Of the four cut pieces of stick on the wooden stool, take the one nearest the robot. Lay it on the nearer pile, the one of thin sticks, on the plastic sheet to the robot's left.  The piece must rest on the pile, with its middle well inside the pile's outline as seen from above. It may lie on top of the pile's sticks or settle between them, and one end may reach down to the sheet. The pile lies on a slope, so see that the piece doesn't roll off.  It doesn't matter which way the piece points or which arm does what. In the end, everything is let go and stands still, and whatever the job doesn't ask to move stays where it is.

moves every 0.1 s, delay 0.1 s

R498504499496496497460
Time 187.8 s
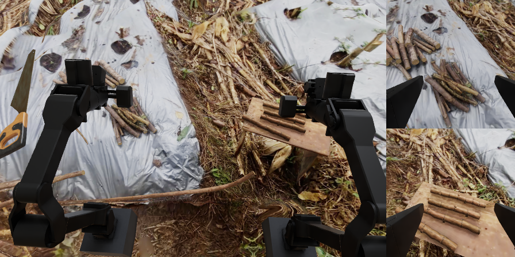C556 R587644372503562578600502495086 L433641380504562578600503492086

R497509497492491494460
R495514495487484491474
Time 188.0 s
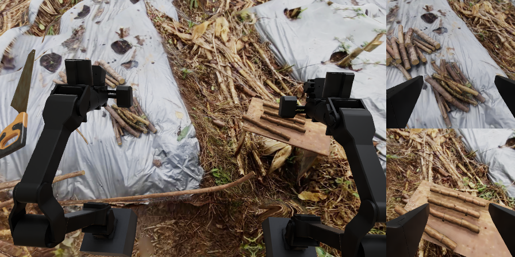C556 R587645371502565576600499498061 L433641380504562578600503492086

R493518494484480490500
R492521494483476490510
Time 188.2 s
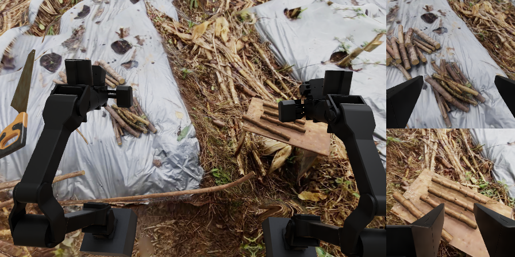C556 R586648370498572569599493510042 L433641380504562578600503492086

R492522493482474490500
R493523493483472492500
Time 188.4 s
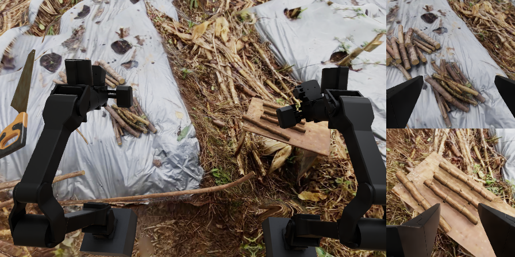C556 R584653369492580559595488528045 L433641380504562578600503492086

R493523493484472494500
R494524494485472498500
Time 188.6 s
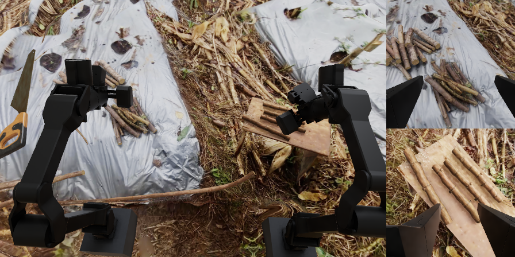C556 R583657367486587547587488548044 L433641380504562578600503492086

R494524495486471500500
R495521496489474501500
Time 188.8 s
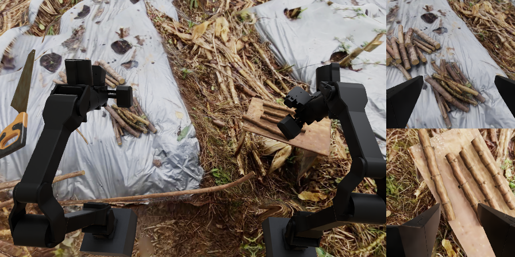C556 R582663365479592533576493565044 L433641380504562578600503492086

R496517497492478502500
R498512499494485503500
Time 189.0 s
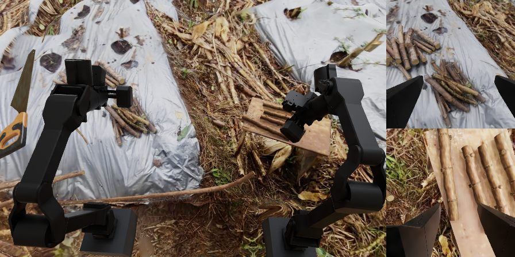C556 R581667364473594522563499578044 L433641380504562578600503492086

R499508500496490502500
R500503500499495501500
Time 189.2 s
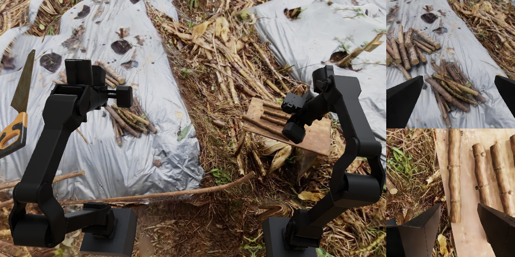C556 R581669364470594515555504583044 L433641380504562578600503492086

hold
hold
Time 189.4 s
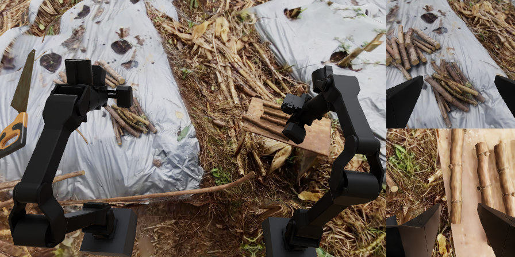C556 R581670364469594514553505585044 L433641380504562578600503492086

hold
hold
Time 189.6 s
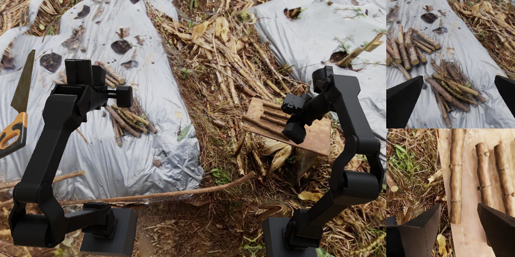C556 R581670364469594514553505585044 L433641380504562578600503492086

R498506499500501500493
R498512498500501500493
R498518497500502500500
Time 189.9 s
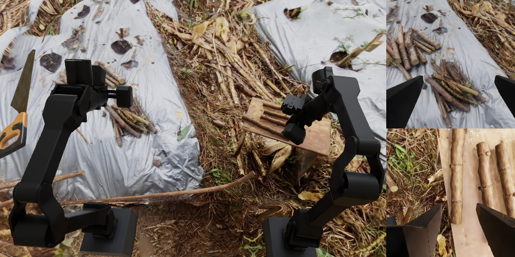C556 R580671364469594514553505585037 L433641380504562578600503492086

R499521498500502500505
R500518499
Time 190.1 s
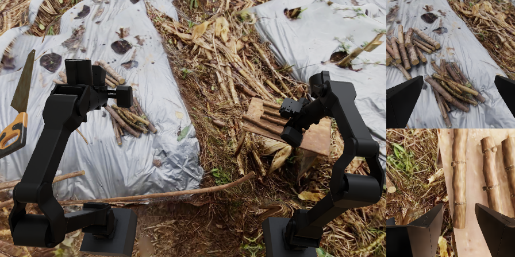C556 R580675363469594514554505584038 L433641380504562578600503492086

R500515500
R500509500500501500494
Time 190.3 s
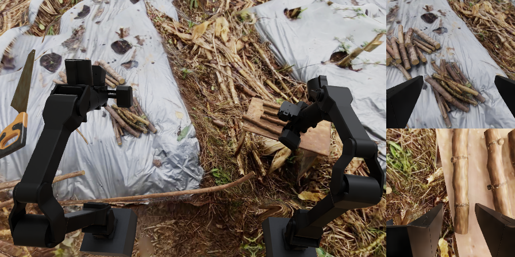C556 R580678363469594515555505583038 L433641380504562578600503492086

R500507500500501500494
R501503500500500500466
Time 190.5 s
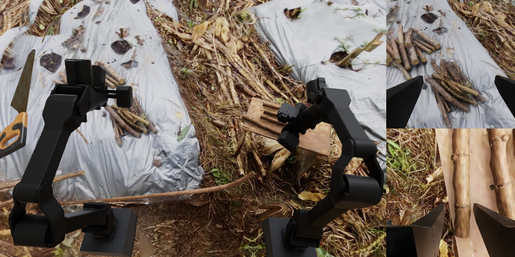C556 R580680363469594515555505583031 L433641380504562578600503492086

R501501500500500500471
R500500500500500500482
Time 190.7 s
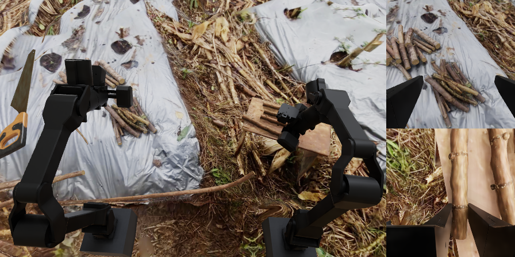C556 R580681363469594515555505583016 L433641380504562578600503492086

R500500500500500500487
R500500500500500500487
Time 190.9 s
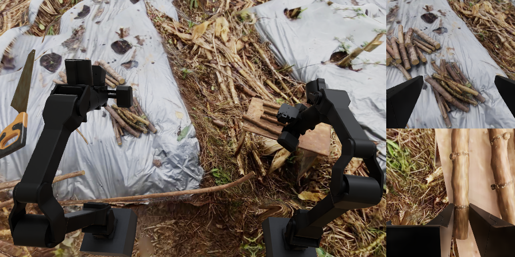C556 R580681363469594515555505583014 L433641380504562578600503492086

R501500500500500500487
R500493500 L506501498498499497461
R500486500 L511502496496498494461
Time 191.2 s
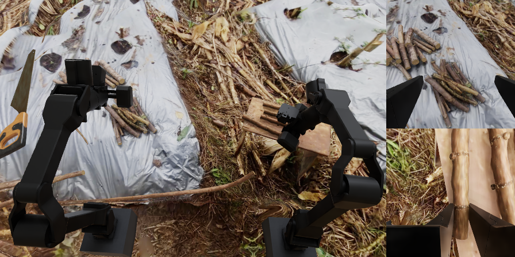C556 R580680363469594515556505583014 L433641380505562578600503492079

R493474501501500501490 L522503493493496488476
R486467502502501502490 L529505491491494484500
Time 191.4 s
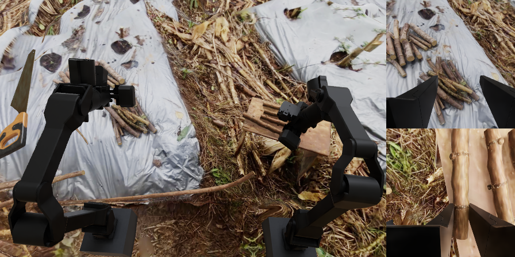C556 R580677363469594515555505583014 L436641379507565576600497494044

R465474505502501503490 L538507488487491481509
R447485506503501504490 L543509487484489480500
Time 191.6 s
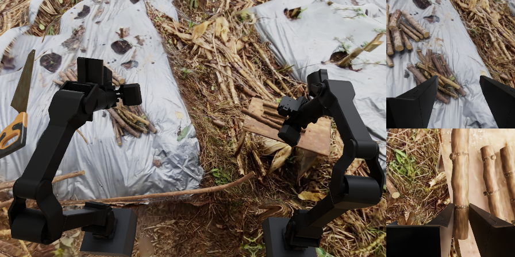C556 R576671363468593516556505583014 L443642377511569572599485500049

R435495506503501504490 L546509487483487480500
R432499505503501504490 L546510487483486481500
